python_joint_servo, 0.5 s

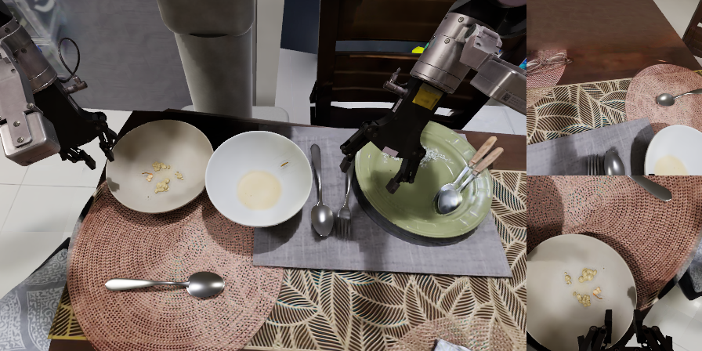R joints 82 65 -98 -128 132 43 -52, 329 -161 119, 23 20 -95, 43 -90 -8, 24. L joints 23 65 -18 -126 -96 55 18, 382 259 165, 54 -39 -75, -30 -92 26, 71. Camera 585 92 552, -46 3 -89, 1 100 3
right.servo_j([1.433, 1.143, -1.715, -2.229, 2.311, 0.743, -0.913])
right.gripper.move(0.024)
left.servo_j([0.409, 1.130, -0.313, -2.206, -1.668, 0.966, 0.313])
left.gripper.move(0.071)

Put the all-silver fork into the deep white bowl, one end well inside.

right.gripper.move(0.023)
left.servo_j([0.083, 1.208, 0.135, -2.210, -1.942, 0.952, 0.742])
